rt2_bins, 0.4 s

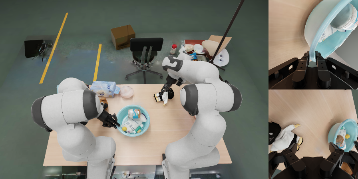R 463 -171 159, -37 33 -87, -69 53 49, 85. L 213 163 93, -30 -72 -62, 38 -69 62, 15. Camera -163 33 1147, 55 2 -84, 5 -100 1

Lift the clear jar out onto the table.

0 101 165 131 108 102 155 0 128 128 128 128 128 128 255
